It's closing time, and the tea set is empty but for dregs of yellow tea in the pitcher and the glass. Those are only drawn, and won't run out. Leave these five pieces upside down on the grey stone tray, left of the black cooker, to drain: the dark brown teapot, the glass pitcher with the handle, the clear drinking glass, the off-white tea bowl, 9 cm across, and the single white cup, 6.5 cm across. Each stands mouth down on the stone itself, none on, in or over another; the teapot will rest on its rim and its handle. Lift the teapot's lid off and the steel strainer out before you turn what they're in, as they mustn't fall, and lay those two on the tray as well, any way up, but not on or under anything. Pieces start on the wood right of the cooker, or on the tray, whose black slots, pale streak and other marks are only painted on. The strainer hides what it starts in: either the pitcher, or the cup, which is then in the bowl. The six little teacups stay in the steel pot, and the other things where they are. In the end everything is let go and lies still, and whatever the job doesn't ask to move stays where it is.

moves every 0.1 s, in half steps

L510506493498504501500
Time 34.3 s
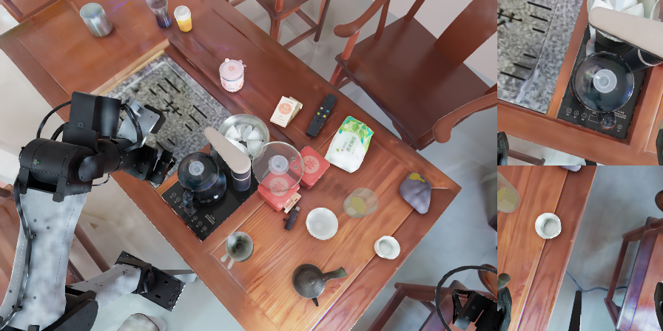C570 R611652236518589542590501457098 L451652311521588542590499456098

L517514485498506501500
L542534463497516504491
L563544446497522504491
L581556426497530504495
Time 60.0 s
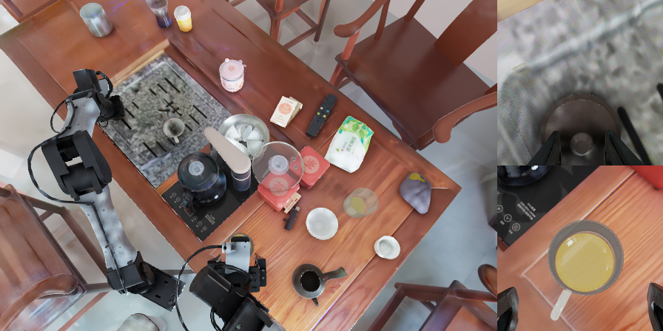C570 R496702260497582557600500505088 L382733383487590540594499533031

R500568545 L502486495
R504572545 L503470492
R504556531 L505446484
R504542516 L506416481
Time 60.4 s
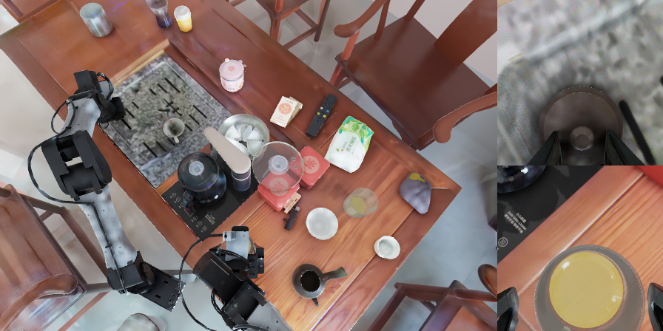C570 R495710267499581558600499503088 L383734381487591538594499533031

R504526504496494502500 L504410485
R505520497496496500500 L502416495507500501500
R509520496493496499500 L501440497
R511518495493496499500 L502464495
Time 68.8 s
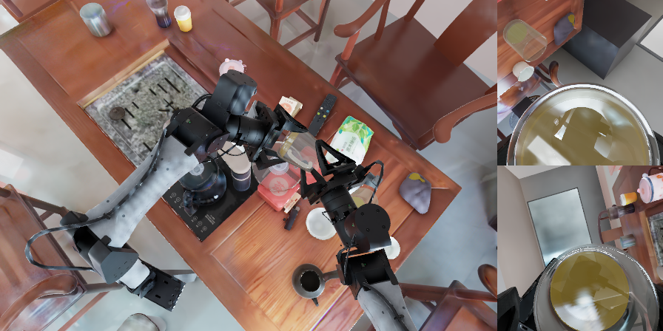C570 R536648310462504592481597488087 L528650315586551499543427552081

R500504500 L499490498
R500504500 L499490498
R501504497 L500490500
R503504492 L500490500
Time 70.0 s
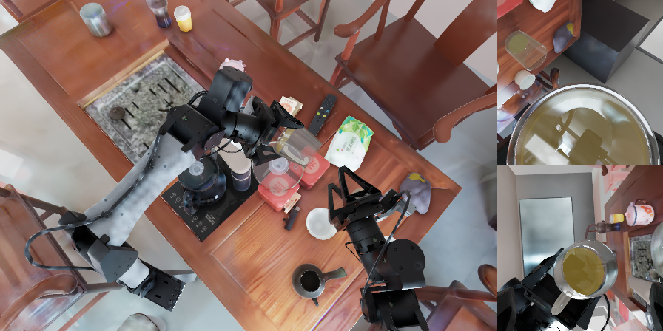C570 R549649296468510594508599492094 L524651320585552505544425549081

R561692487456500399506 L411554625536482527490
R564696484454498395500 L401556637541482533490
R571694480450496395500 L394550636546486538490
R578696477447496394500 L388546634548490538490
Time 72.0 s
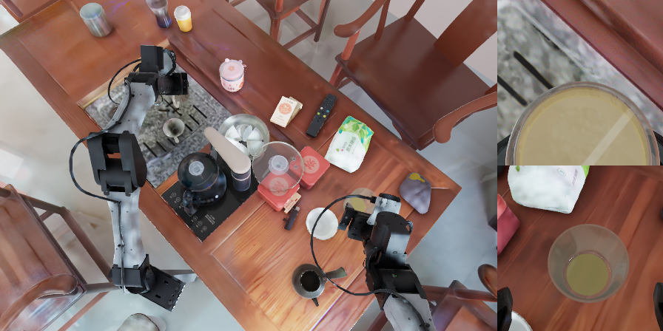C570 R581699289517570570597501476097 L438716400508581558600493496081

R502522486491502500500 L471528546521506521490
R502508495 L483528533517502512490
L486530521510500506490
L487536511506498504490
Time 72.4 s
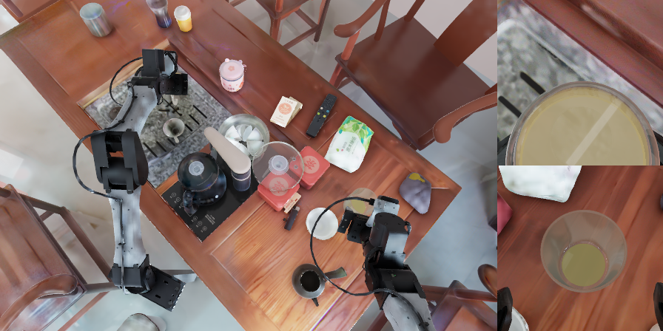C570 R581701288518572567597500475097 L437719404506577563600498492081

L487530506
L487522504
L487512506
L487510506
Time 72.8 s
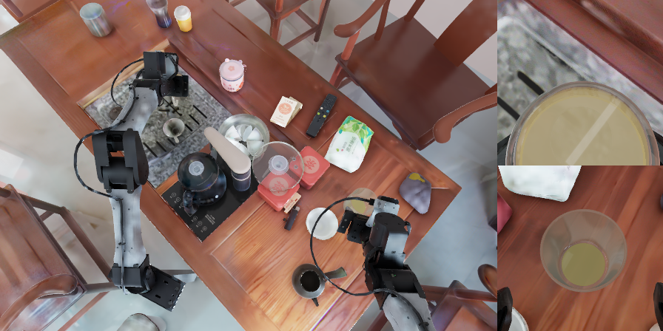C570 R581701287518572567597499475097 L437721405506577563600499492081

L488512504
L488512504
L492510502
L494508501
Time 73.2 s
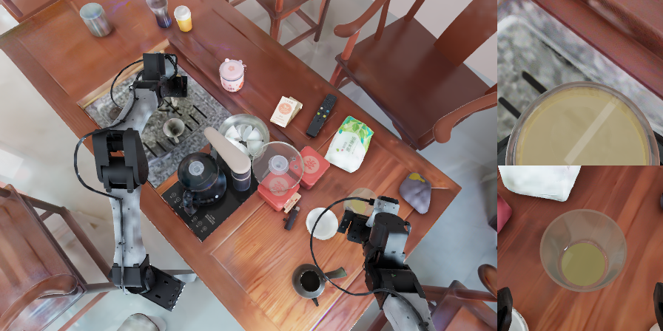C570 R581701287518572567597499475097 L436722405505577564600499493081

L498502501
hold
hold
hold
hold
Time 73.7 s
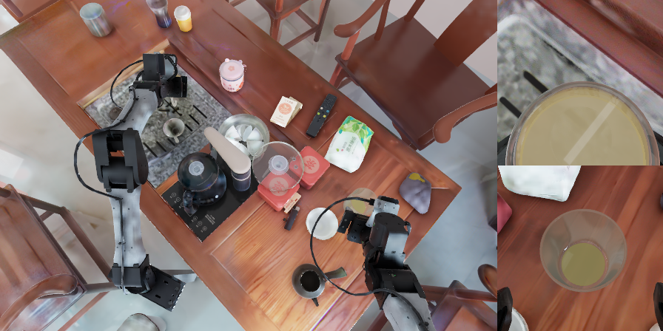C570 R581701287518572567597500475097 L435723405504577564600500494081

R502504508 L502498499500500500516
R504510516 L502498499500500500516
R511528535 L502498499500500500513
R516536550 L502502495
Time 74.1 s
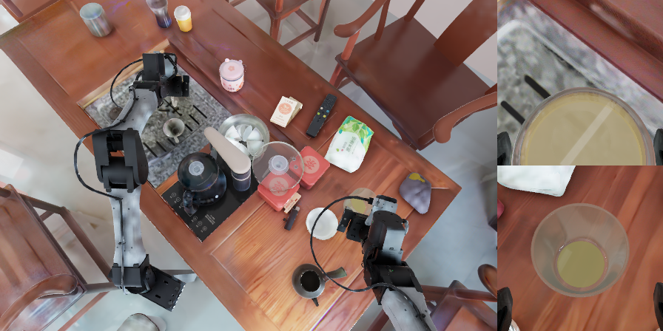C570 R583706289518574565596499474097 L435722406504576565600500494095

R516534564506498499500 L501490488
R512520572511496499500 L502478481
R504498563515494499500 L504446469
R501484551515494499500 L506410459
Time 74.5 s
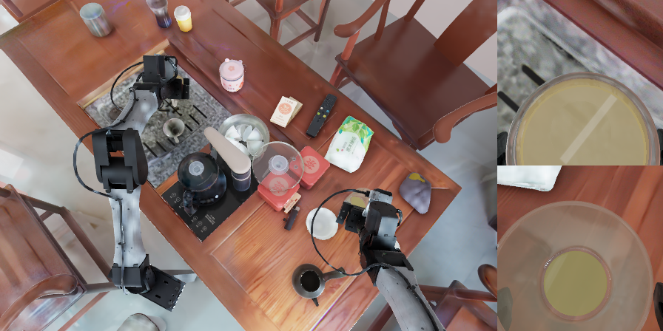C570 R585715295519575564596499472097 L435723403504578563600500494095

R497474535513494500500 L520368459504502496500
R496472529511494499500 L532346462507502492500
R495474525508494498500 L553340449507504487500
R495476521506496499500 L573346432501506484500
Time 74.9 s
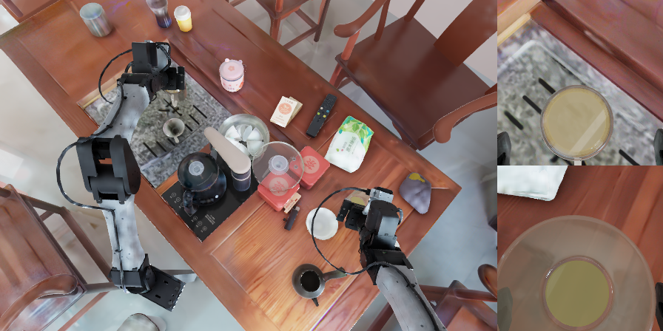C570 R586714297519573566596500473097 L437701399505573568600498494095

R495478521506496499500 L594354411496508478500
R496480518506496499500 L601358398493510472500
R496484513504496500468 L604376381487510464500
R495492507502496499468 L606392371482510460500
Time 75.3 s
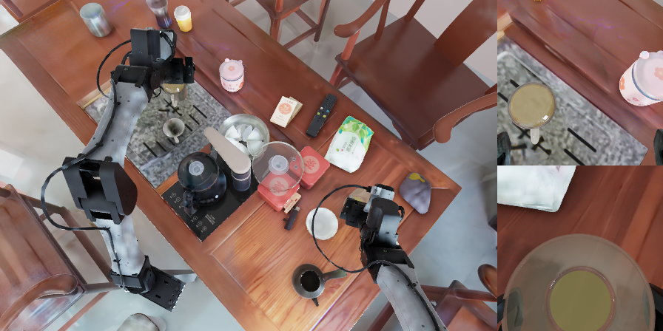C570 R586712299518571568596500474080 L451677388517571569598486489095

R496496504500496500482 L619420362471512452500
R497498504500498500488 L631438359466514445500
R499482503500500500488 L642456355456516439494
R500468500500500500488 L648466354450516436494
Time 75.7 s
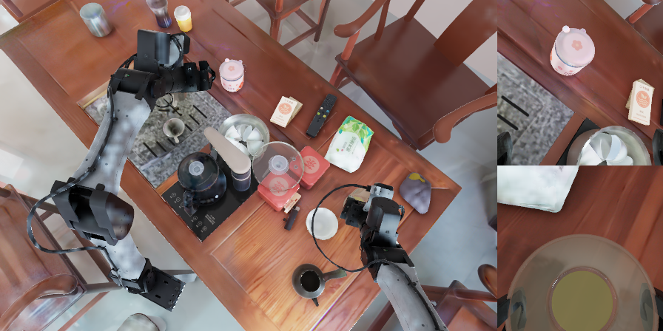C570 R585712299518572567597500475078 L471667370539571558591461486092

R496446500505502506490 L648456357449516434500
R493426504513506512490 L645446356449516434500
R478406509525512528490 L635424354453518437500
R466392517539518543490 L627408351456518439500
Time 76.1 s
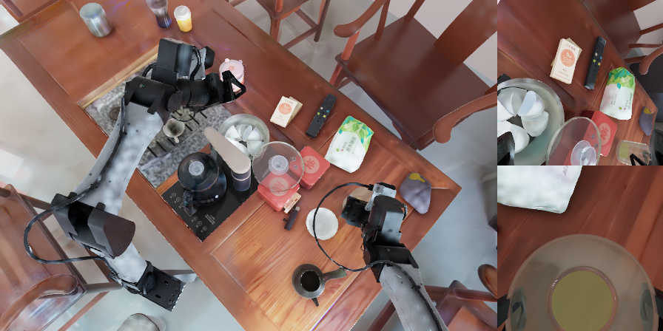C570 R584708298515572567596506472078 L493660352564566540574434490090

R447378529550522560490 L614398349458520443500
R428370536559526573490 L606394346458522447500
R410366538562524583490 L596400356461524453500
R398364538565522590490 L588410367461524457500
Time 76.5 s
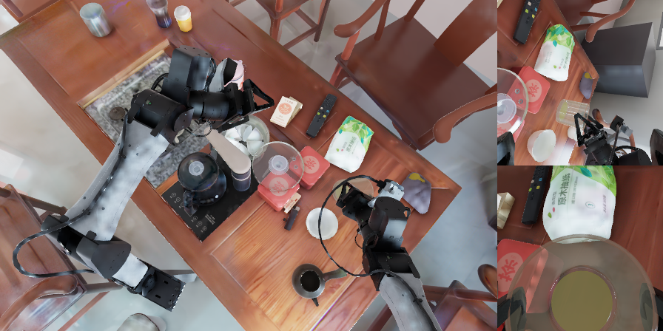C570 R574694303504559581584541466078 L509646333582553523555417497090

R400356537565520595490 L571428391464522464500
R405348534564520597490 L558442411470520470500
R411338531565518599490 L536458437479514479500
R416330524566516601490 L521468456486510485500
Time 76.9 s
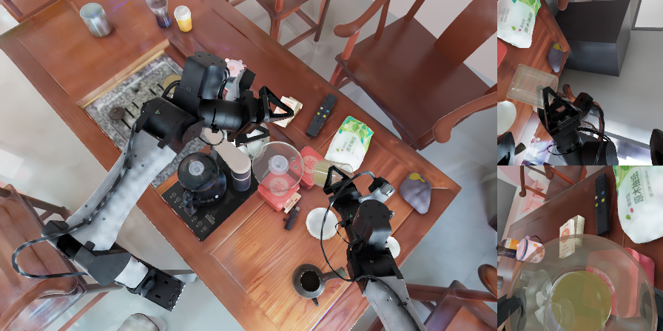C570 R559681309491538592555579473078 L518640323589545510545411505090

R422326519565514604490 L508474467491508491500
R430326513564512605490 L504478471495506494500
R442330509561512604490 L503480474497506495500
R448332508560510602490 L503480474497506495500
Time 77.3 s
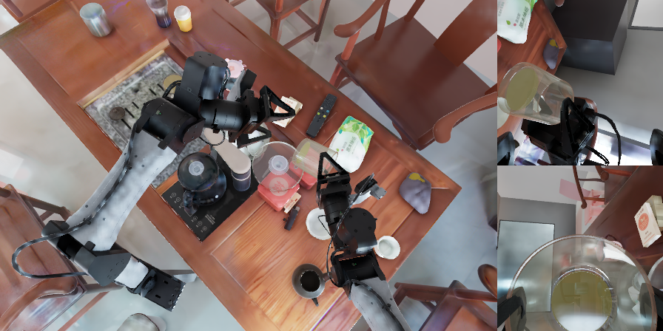C570 R545664312485511598513599491078 L519640322589544509544410507090

R461352506554508589490 L503480474499506494500
R470366504547506577490 L502482477500506496500
R489392496538506555490 L500486482
R502412495530506538490 L500494491
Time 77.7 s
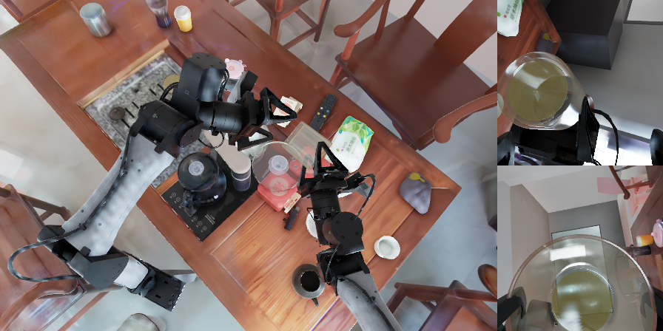C570 R539653314487492599482598505078 L519637319591542507541409506090

R507432492524506526490
R507442492521506519490 L500506500
R504448491518504513490 L500506500
R502450490517502512490 L500506500
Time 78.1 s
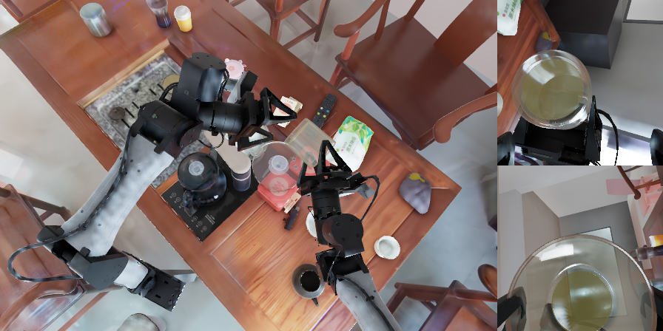C570 R540651314490488599476597509078 L519637319591542506541409506090

R500454491515502508490 L500506500
R501462493512500505490 L499504503
R502474495508500503490 L499504503
R502486495 L499504503
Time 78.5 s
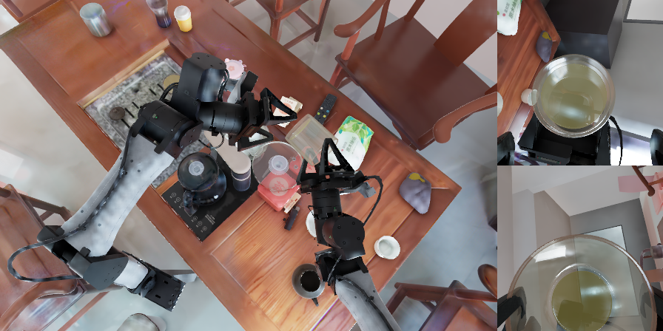C570 R540647314490483598473595514078 L519637319591542506541409506090

R500492496 L499504503
R501496497
R501496497
R501498497
R501496497
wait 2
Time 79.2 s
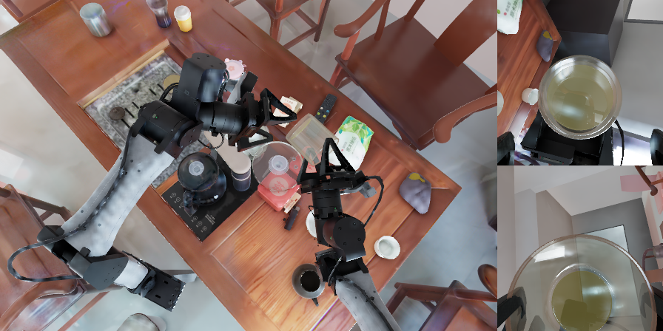C570 R540645314491481598473595515078 L519637319591542506542409506090

hold
R500504500
R500508500
R501508502
R501508502
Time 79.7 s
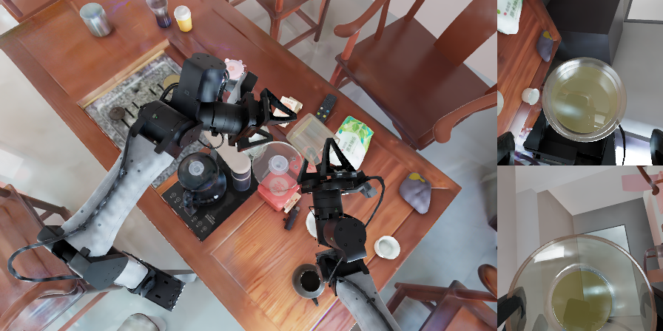C570 R540645313491481598473595516078 L519637319591542506542409506090

R501508502 L510504502
R501506502 L519508502
R501506502 L540518504
R500504500 L561524505
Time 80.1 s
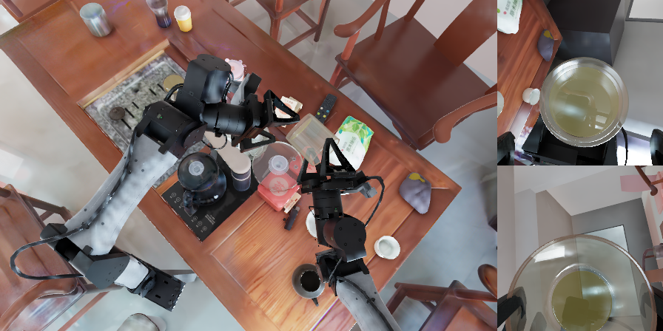C570 R540645313491482598473595515078 L522639318590543505542410505090

L572528509
L569528513501494497500
L548516516503492496500
L530506514503492496500
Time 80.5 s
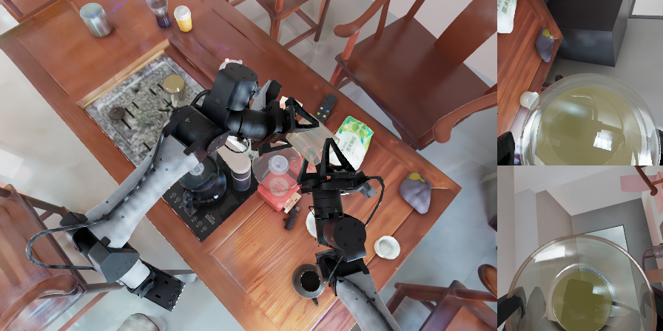C570 R540645313491482598473595515078 L531643318590543505543410505090

L516500514501492497500
L512502510499494498500
L510504506
L509502504
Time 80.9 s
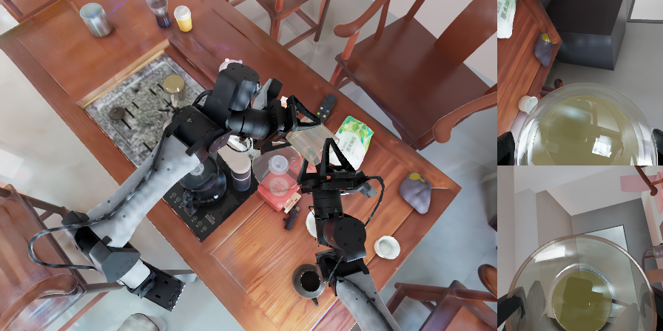C570 R540645313491482598473595515078 L532643319590543506543410505090

L509502504
L509502504
L508502503499498498469
L504502503499498498469
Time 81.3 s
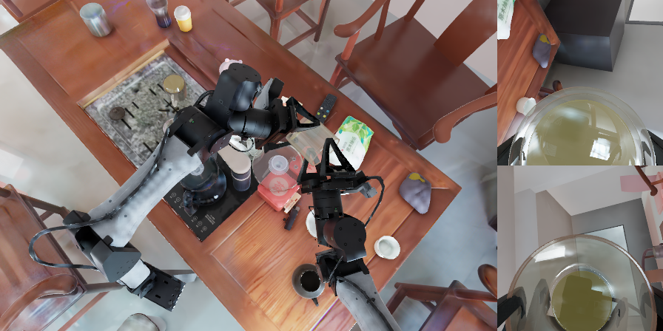C570 R540645313491482598473595515078 L533643320590542507542409506074

L501502502500498500484
L501502502500500500487
L501500502502500499487
L501500502502500499487
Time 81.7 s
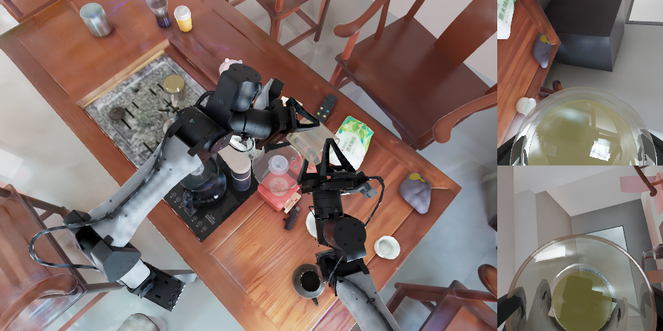C570 R540645313491482598473595515078 L533643320590542507542409506073

R500502500500500500521
R500500500500500500521
R498500501500500500515
R499508503 L501490497
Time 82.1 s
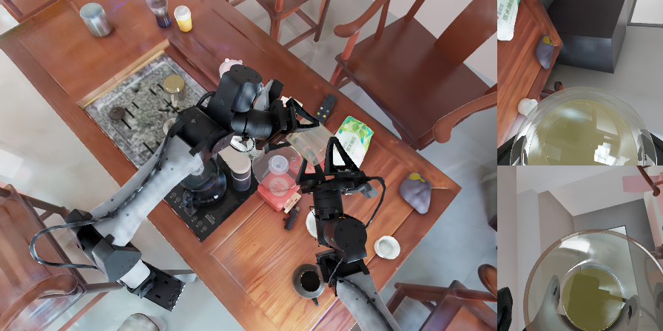C570 R540644313491481598473595516097 L533645320590543508543410507073

R499508503 L499488498
R499508503 L499490498
R499510498 L501490497
R499510494 L501490497
R502516463 L500490496
R505524435 L498490496
R508536422489498496500 L498492496
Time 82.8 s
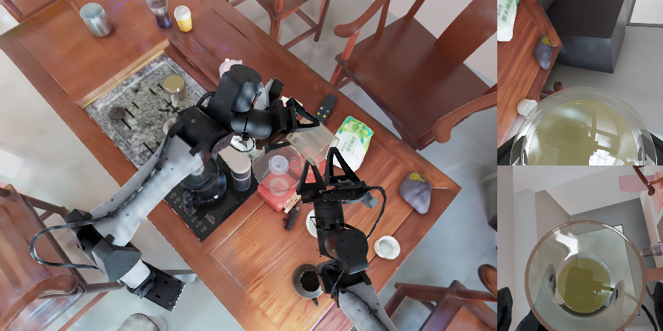C570 R541647307490483598474595514097 L533644320590543508542410506073

R511536428484496495500 L497494499
R517556449467492487500 L481502516506496504490
R517586467448488481500 L465510533511490508490
R520622472429484475500 L437528565520482517490
